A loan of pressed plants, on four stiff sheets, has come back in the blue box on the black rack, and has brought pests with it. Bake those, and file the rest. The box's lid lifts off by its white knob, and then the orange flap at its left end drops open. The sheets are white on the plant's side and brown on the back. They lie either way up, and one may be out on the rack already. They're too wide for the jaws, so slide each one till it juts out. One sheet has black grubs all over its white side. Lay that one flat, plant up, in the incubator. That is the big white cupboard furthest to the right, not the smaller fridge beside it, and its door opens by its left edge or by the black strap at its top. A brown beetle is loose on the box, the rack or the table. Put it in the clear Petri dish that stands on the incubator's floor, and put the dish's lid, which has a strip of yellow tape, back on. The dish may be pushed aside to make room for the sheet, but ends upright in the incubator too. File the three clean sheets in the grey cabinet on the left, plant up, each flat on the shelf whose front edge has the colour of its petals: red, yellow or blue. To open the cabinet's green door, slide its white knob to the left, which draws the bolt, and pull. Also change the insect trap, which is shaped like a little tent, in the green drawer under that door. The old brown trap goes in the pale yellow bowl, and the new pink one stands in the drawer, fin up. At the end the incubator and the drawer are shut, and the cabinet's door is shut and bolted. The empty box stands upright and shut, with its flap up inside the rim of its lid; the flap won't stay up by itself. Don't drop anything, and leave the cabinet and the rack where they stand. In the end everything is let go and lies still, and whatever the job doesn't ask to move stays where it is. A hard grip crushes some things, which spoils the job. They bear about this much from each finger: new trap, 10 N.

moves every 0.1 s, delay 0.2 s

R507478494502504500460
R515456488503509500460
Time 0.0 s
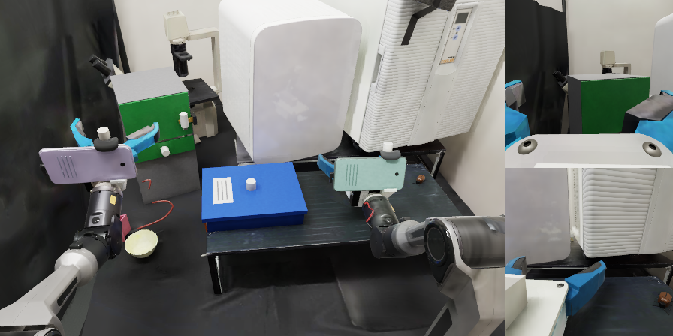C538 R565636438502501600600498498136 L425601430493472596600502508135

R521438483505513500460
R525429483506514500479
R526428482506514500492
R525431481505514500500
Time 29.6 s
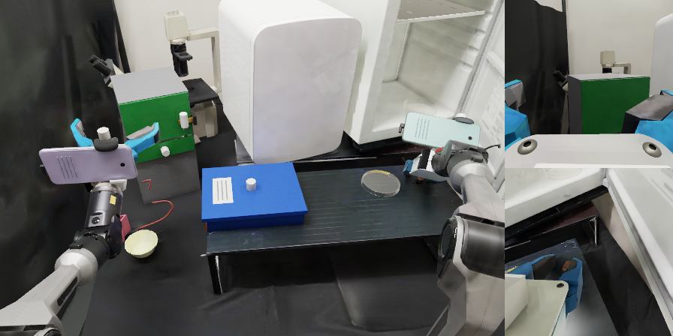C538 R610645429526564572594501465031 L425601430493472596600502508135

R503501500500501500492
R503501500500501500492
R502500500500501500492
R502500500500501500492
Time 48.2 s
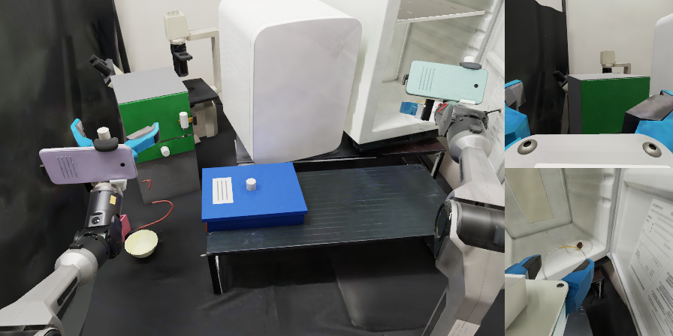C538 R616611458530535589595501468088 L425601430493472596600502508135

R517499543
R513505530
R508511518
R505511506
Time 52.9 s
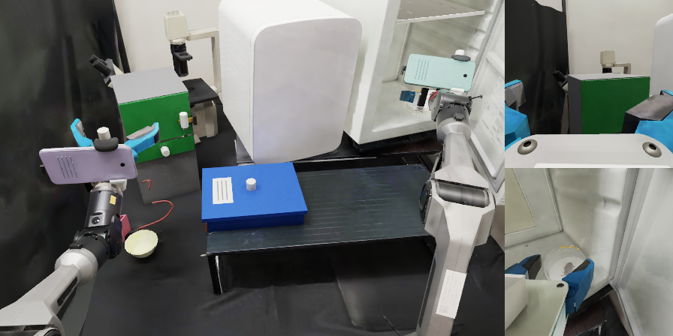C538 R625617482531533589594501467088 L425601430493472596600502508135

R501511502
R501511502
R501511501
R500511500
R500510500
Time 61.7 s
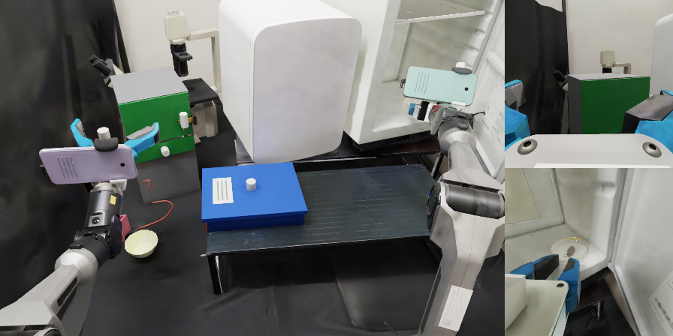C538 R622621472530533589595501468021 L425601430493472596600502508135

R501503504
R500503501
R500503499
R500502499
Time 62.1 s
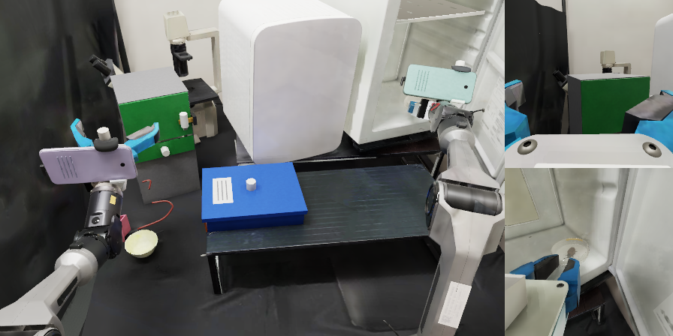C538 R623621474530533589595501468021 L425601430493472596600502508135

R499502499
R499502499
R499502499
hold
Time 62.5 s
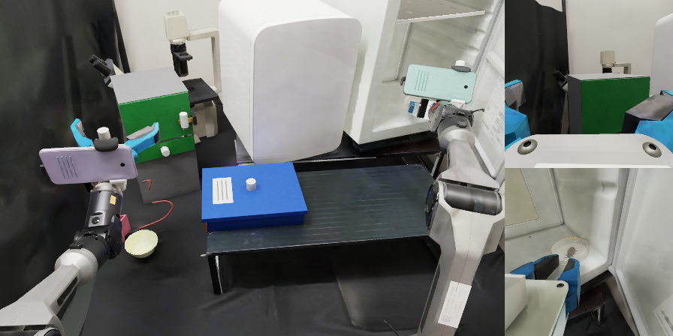C538 R623621474530534589595501467021 L425601430493472596600502508135

hold
hold
hold
R497494489500500500532 L508511504493506491460
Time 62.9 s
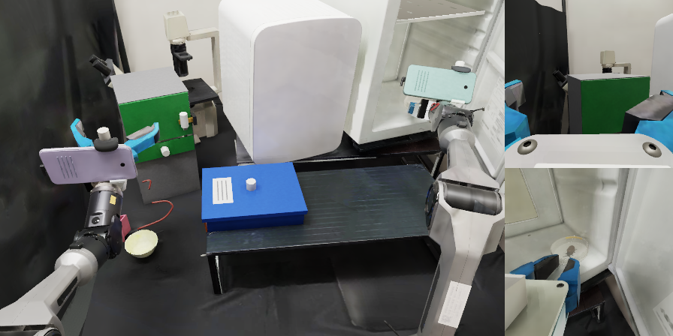C538 R623621474530535589595501467021 L425601430493472596600502508135

R493489479500500500532 L515523509485512482460
R488482464500500500518 L522532512478514475460
R485475454 L523534511475512473460
R483473448 L522536510474506474460
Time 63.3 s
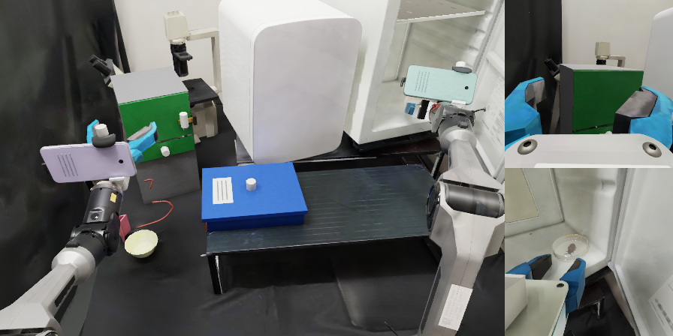C538 R621620469530535588595501467052 L429607432500486599599488499088

R482474446 L521538509473501474472
R476480450500497500500 L523538509475498478488
R482490467 L516532507482495484500
R477494470498495499500 L516534507482490484500
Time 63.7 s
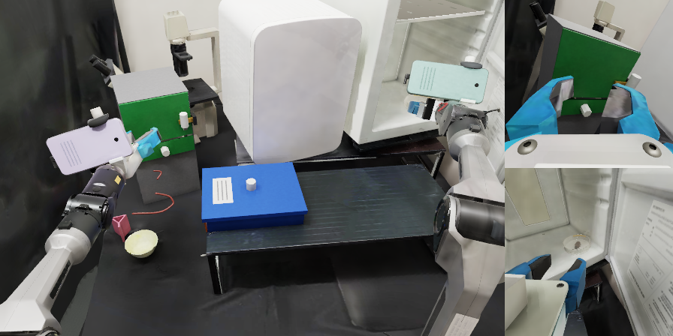C538 R615609452530534589595500468052 L436617435503514599592462502043

R464500471496490500500 L515536509483483484500
R449503469495485500500 L515538510483477483500
R439503471495481499500 L507527506489482489500
R434505472495480499500 L499515501494489494500
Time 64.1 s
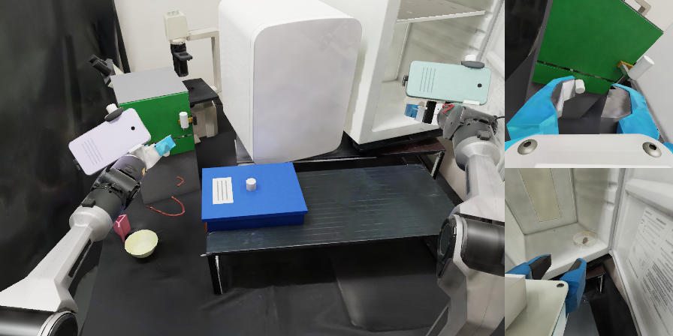C538 R605607443522536590597499477052 L444628438494533594583449524043

R433506473495479499500 L495505499498495498500
R433507472494479499500 L495500499499497500500
R433507472494479499500 L495499500
R433507471495479499500 L496500500
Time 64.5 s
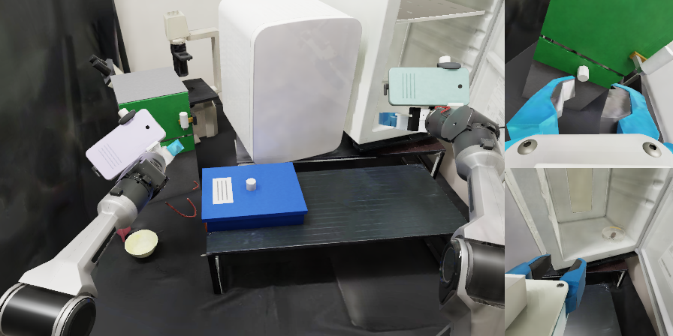C538 R584607435502541591600496500052 L445632438488539591578447533043

R433506471495479499500 L498501500
R433506471495479499500 L499501499
R432506471494478499500
R433504470495478499500
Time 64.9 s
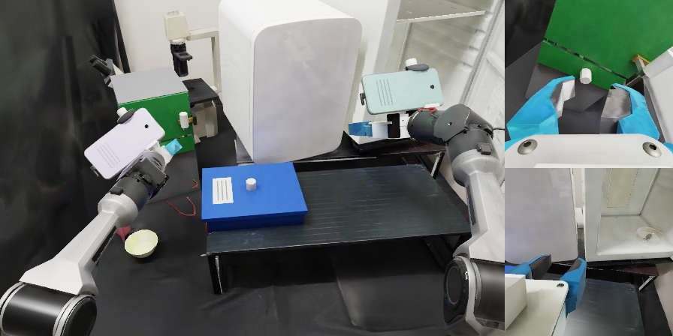C538 R562609426482546587597495523052 L443632438486539591578448535043

R433501470496478499500
R433499470496479500500
R434498470496479500500
R434500470495479500500
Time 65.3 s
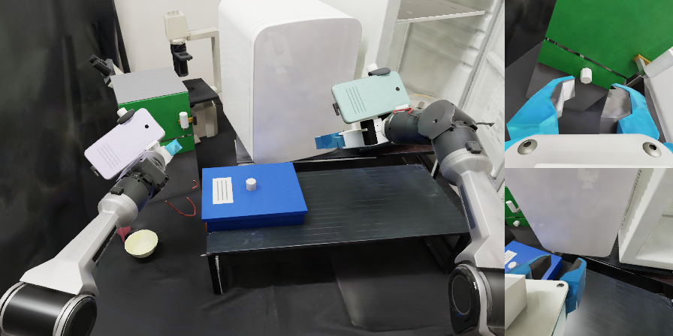C538 R540610418463552577589496546052 L444632438486539591578448535043

R435503471494479500500
R435506471494479499500
R436506471494479499500
R436505471494480499500
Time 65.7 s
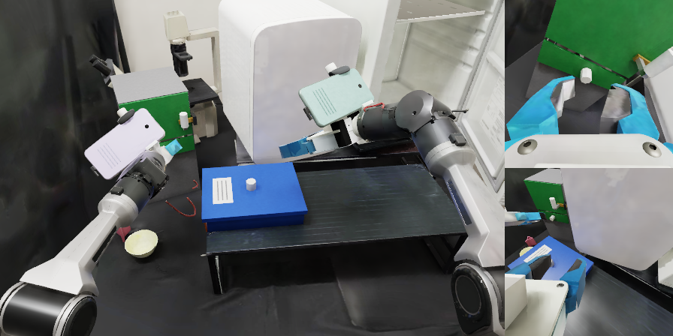C538 R519609409446555564575497566052 L444632438486539591578448535043

R458505480495487499500
R480505489496493500500
R496504497
R500503500
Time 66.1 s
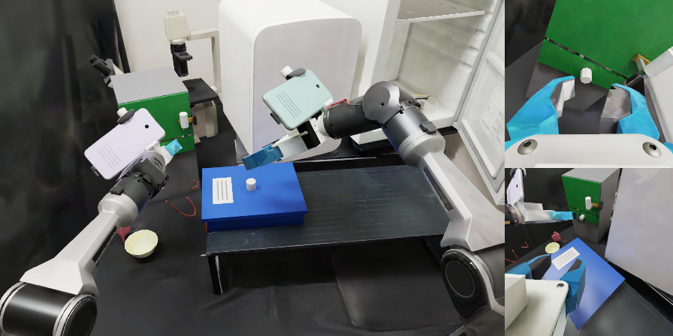C538 R502610402436558551562500578052 L444632438486539591578448535043

R499502500
R499502499
R499502499
hold
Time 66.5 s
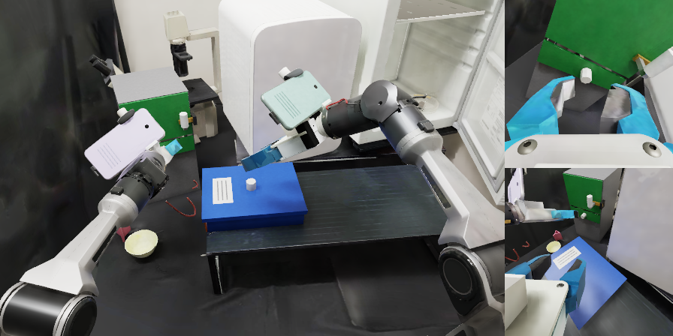C538 R502610402436559550562500578052 L444632438486539591578448535043

hold
hold
hold
hold
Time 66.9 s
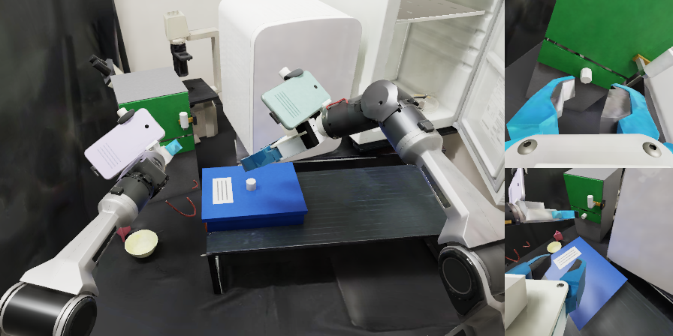C538 R502610402436559550562501579052 L444632438486539591578448535043

L497508511500499500500
L494515522500497499500
L492520530500497499500
L492521532500497499500
L493515528
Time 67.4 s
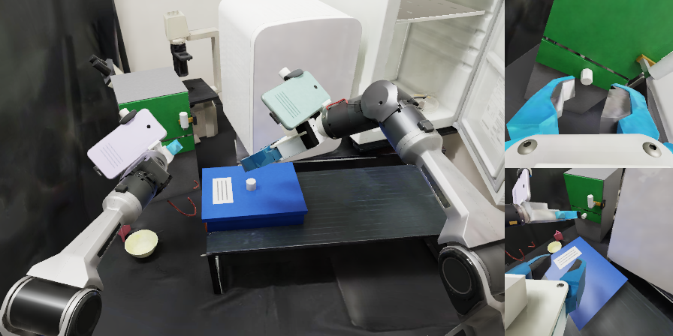C538 R502610402436559549562501579052 L443636443484540590577448537043

L494509525
L497502517
L499499510
L499498505
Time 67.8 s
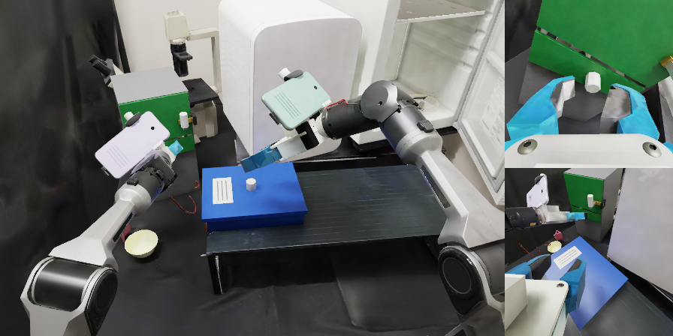C538 R502611402436559549562501579052 L441641450482541590575447539043

L500498504
L500498504
L500499504
L500500503
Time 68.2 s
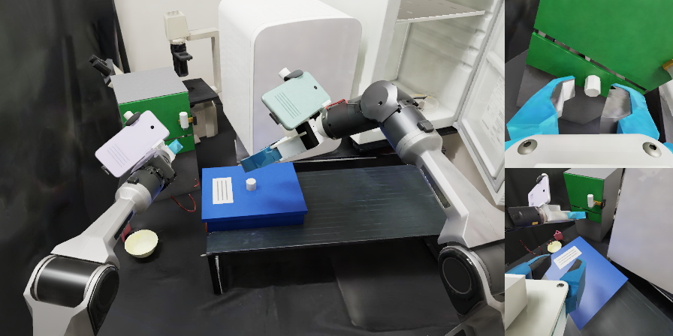C538 R502611402436559549562501579052 L441641451482540590575447539043

hold
hold
hold
hold
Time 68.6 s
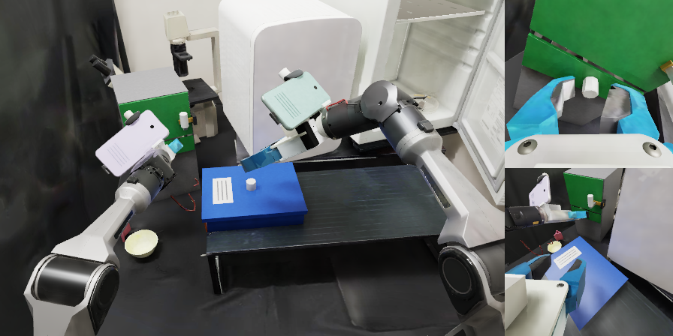C538 R502611402436559549562501579052 L441641452483540590575446538043

L500500500500500501495
L500500500500500501495
L500500500500500500490
L500500499500500500490
L500501499500500500490
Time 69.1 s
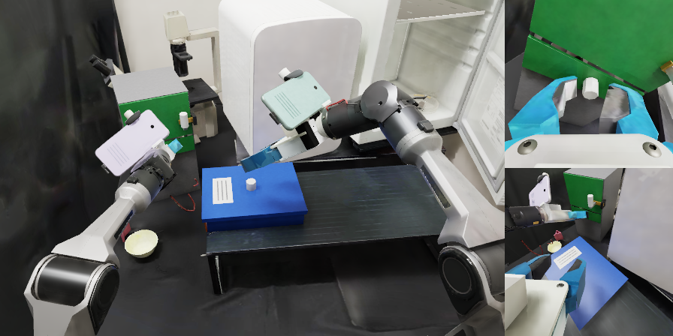C538 R502611402436559549562501579052 L441641452482539590576447538034

L500501499500500500490
L500501499500500499490
L500501499500500499490
L500501499500500499491
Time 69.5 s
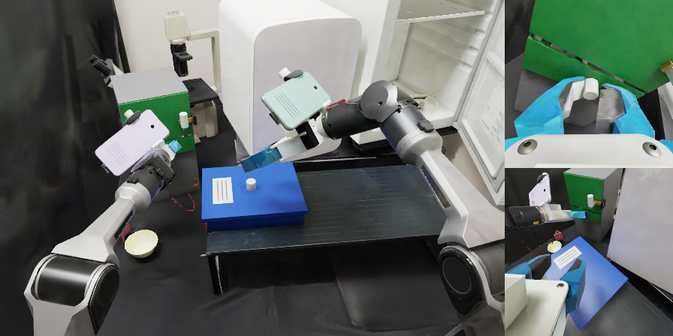C538 R502611402436559549562501579052 L441640452483539590576447538019

L499502499499499499492
L499502499499499500495
L499502499499500500495
L499501499499499500505
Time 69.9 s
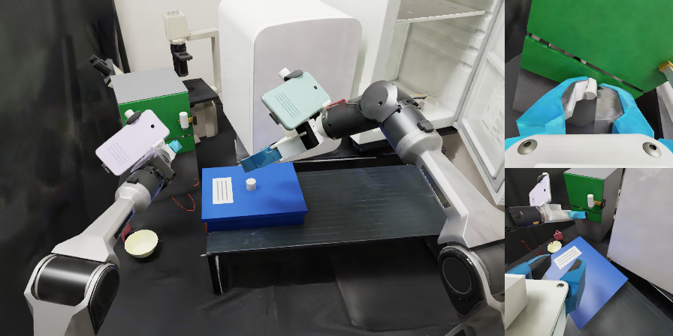C538 R502611402436559549562501579052 L441640452483539591576447537016

L499501499
L499501499
L497501499
L498501499
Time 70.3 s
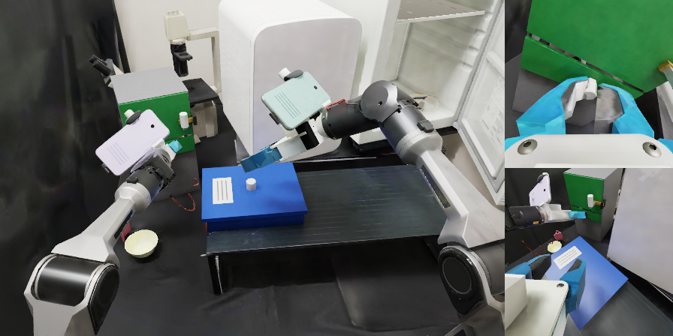C538 R502611402436559549562501579052 L441640452483539590576447537016

L498501499
L498501499
L498501499
hold
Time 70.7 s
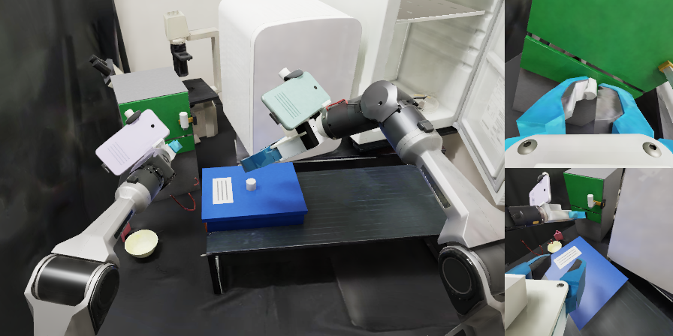C538 R502611402436559549562501579052 L441640452483539590576447537016

L503501492
L507501483
L514502470
L518502462
L520502459
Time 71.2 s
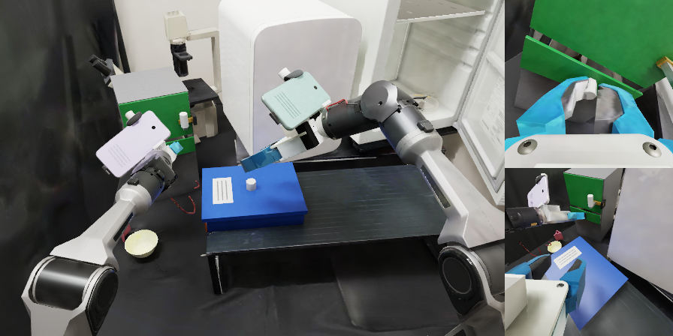C538 R502611402436559549562501579052 L443640448483539590576447538016

L520502459
L517502467
L513502474
L508501485
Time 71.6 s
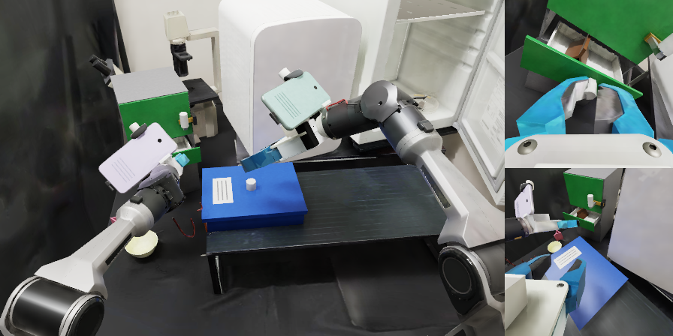C538 R502611402436559549562501579052 L449640435482539590576447538016

L505501492
L503501497
L502501498
L502501498
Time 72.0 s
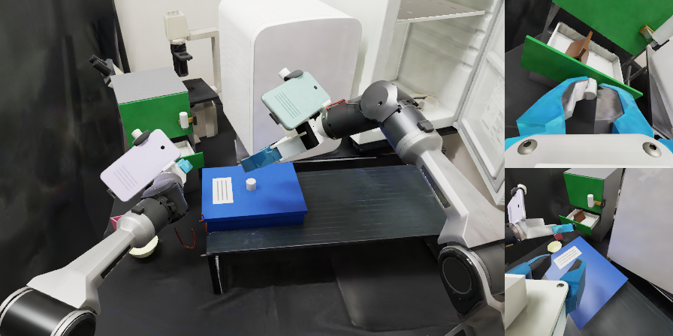C538 R502611402436559549562501579052 L450640431482539590576447538016

L502501498
L502501499
hold
hold
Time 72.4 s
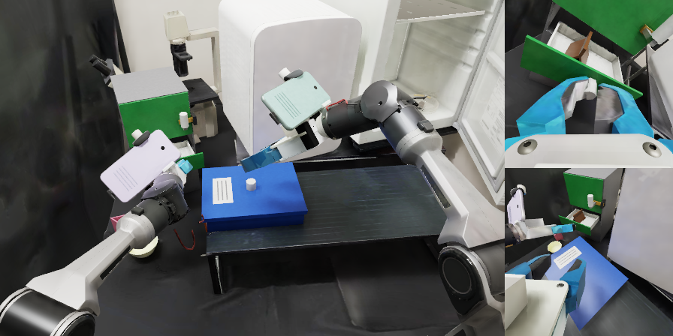C538 R502611402436559549562501579052 L450640431482539590576447538016

hold
L501501500500501500523
L500501500500500500523
L500499501500500500513
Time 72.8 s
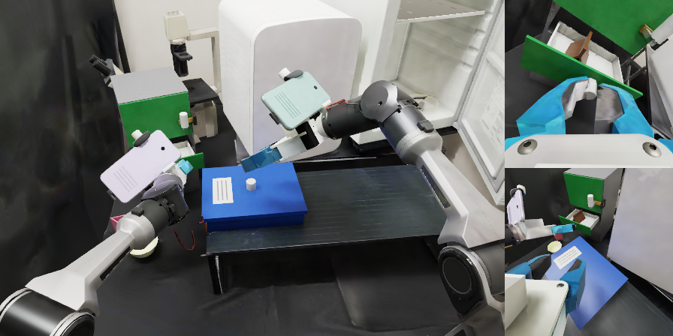C538 R502611402436559549562501579052 L450641430482539590576447538025

L500495502
L500495502
L501495502
L501496501
L501498501
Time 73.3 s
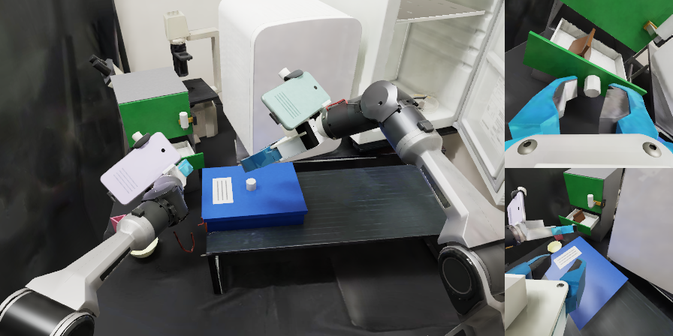C538 R502611402436559549562501579052 L450641430482539590576448538038

L501488498
L502476495
L500470494499501501500
L499469494498501502500
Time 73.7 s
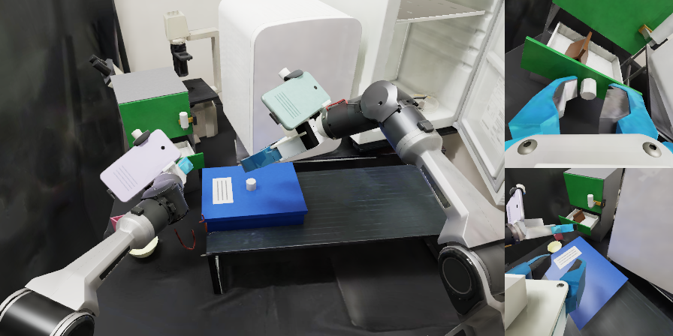C538 R502611402436559549562501579052 L450638431482539590576448538038

L492478503493504510500
L484488512489505517500
L476498522484507525500
L472506526480508530500
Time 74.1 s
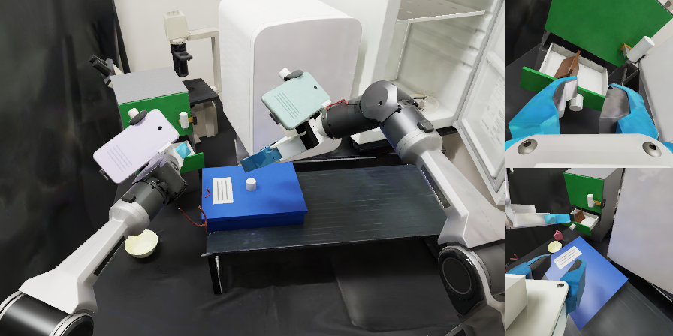C538 R502611402436559549562501579052 L449626431482541589581455537038

L473510526480508529500
L475511524482508527500
L483516517488505517500
L490520512493503509500
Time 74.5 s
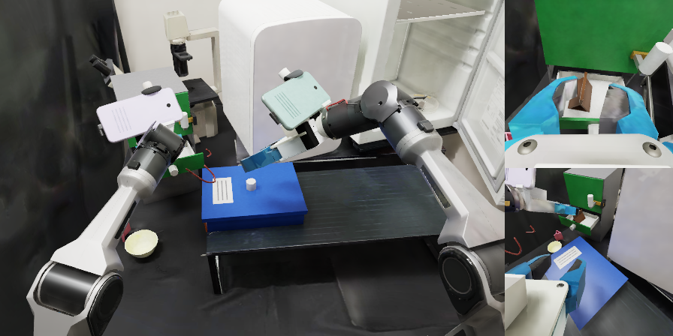C538 R502611402436559549562501579052 L440627441474550582593491535038

L495522509497501502500
L498521510
L500516509
L502510508
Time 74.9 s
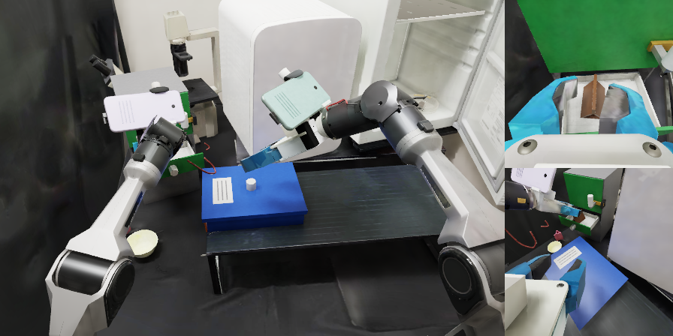C538 R502611402436559549562501579052 L436632443472554580594500533038

L502505506
L502503505
L501502505
L501502504
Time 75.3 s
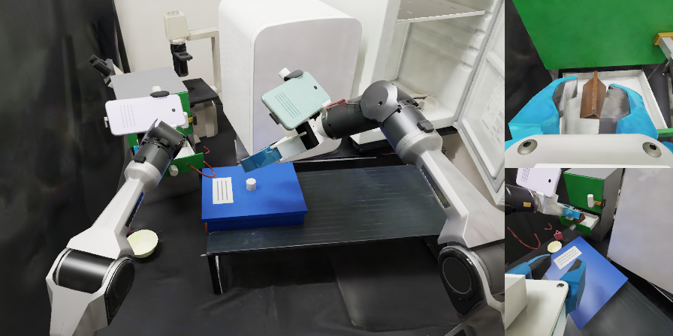C538 R502611402436559549562501579052 L437634444473554580595500533038

L501503503
L500503502
hold
hold
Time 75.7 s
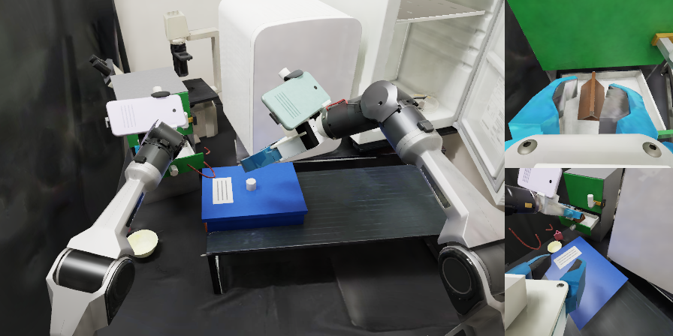C538 R502611402436559549562501579052 L437635445473553580595499532038

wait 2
L500500500500500500495
L500500500500500500495
L500499500500500500494
L500500500500500500494
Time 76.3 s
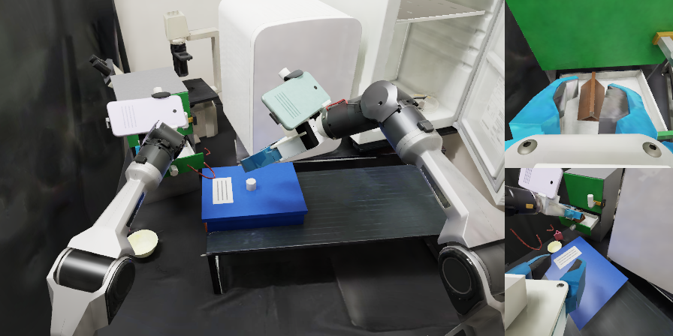C538 R502611402436559549562501579052 L437635445473553580595500532033

L500499500500500500494
L500499500500500500494
L500500500500500500494
L500499500500500500494
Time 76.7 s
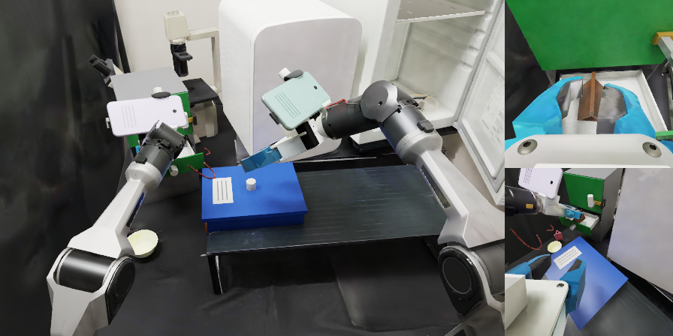C538 R502611402436559549562501579052 L437635445473553580595500532025

L500499500500500500494
L500499500500500500494
L500499500500500500494
L500499500500500500494
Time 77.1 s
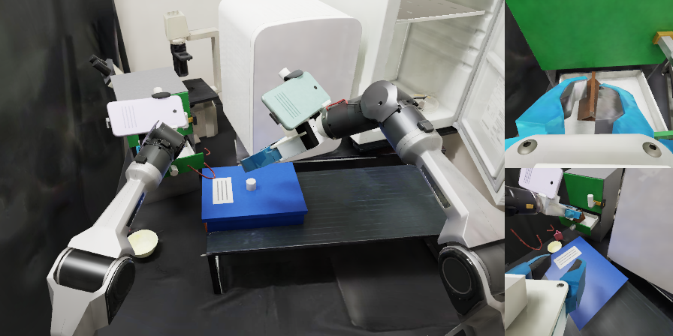C538 R502611402436559549562501579052 L437635445473553580595500532016

L500500499500500500495
L500500499500500500495
L500501499499500500495
hold
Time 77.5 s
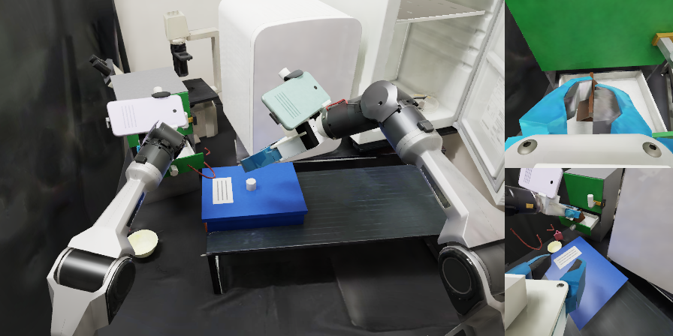C538 R502611402436559549562501579052 L437635446473553580595500532004

hold
hold
hold
L500501499500500500507
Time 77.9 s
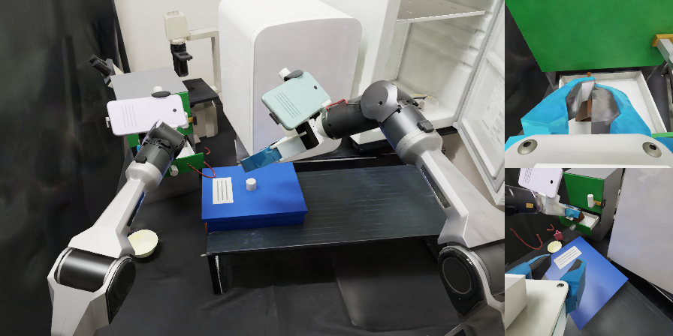C538 R502611402436559549562501579052 L437635446473553580595500532003

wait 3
L502496497
L503491494
L503479492
L503467490
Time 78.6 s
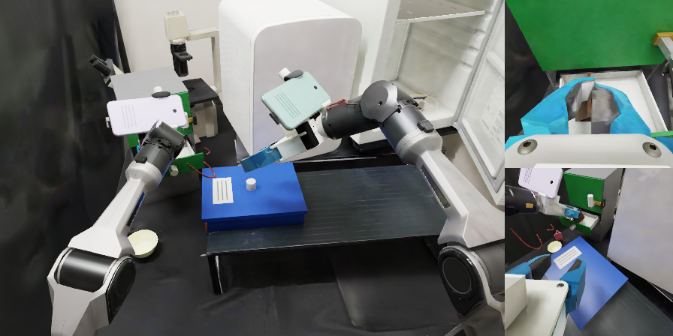C538 R502611402436559549562501579052 L437635445473554580595500532003

L504461488
L505465486500503500500
L501484470499506501500
L496498455498509501500
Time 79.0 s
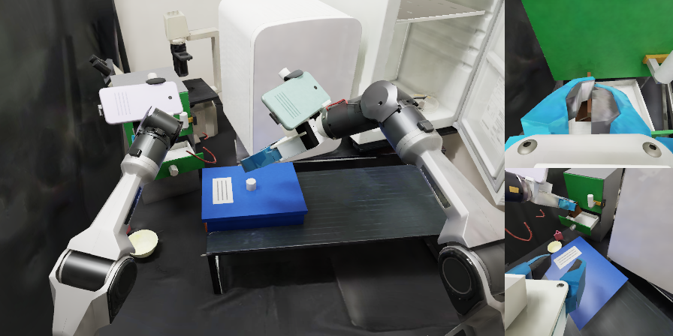C538 R502611402436559549562501579052 L436622442473552581594499533003

L492503444500511500500
L490499442502512500500
L490496441503513500500
L491495442503513501500
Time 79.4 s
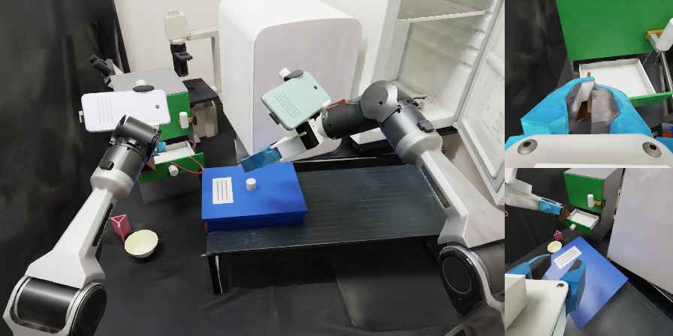C538 R502611402436559549562501579052 L433625423480556581597500523003

L494505451503512501500
L496515461503510501500
L500532479502507500500
L503543492502504500500
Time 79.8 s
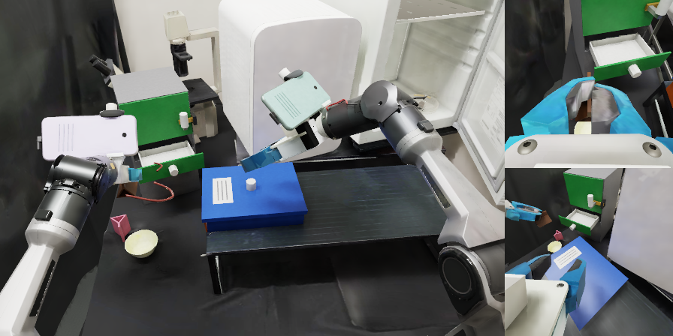C538 R502611402436559549562501579052 L428627404490555583599500512003

L504550501503502500500
L503552505503501499500
L501548507504500499500
L501543507504501500500
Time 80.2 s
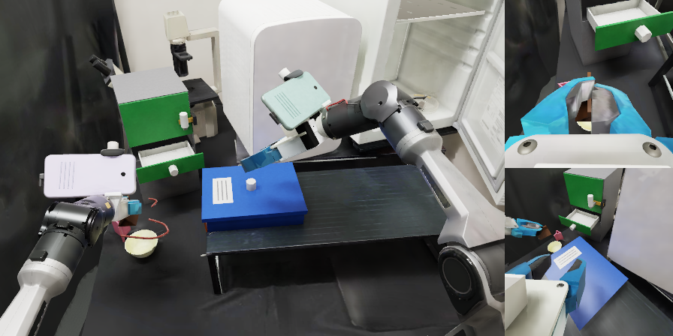C538 R502611402436559549562501579052 L428647400493557582600500508003

L501534507504501500500
L502528506504501500500
L502522506503501500500
L503519506
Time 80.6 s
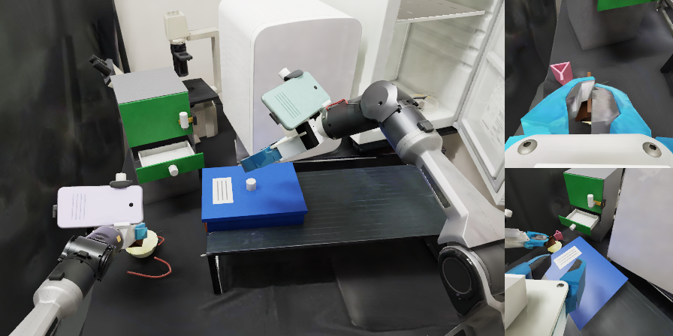C538 R502611402436559549562501579052 L428661400493556583600501508003

L503510505
L503503505
L503499504
L504499504
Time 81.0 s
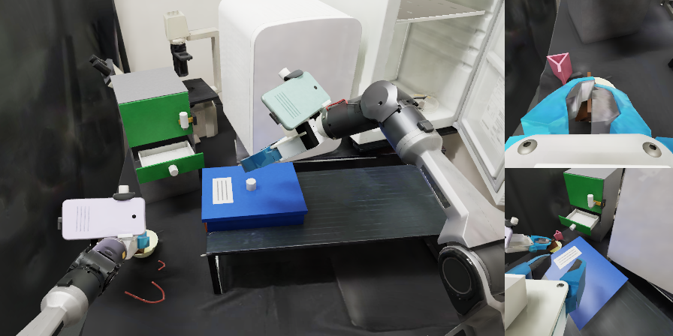C538 R502611402436559549562501579052 L427666401492554584600500509003

L503500503
L503500503
L502500502
L502500501
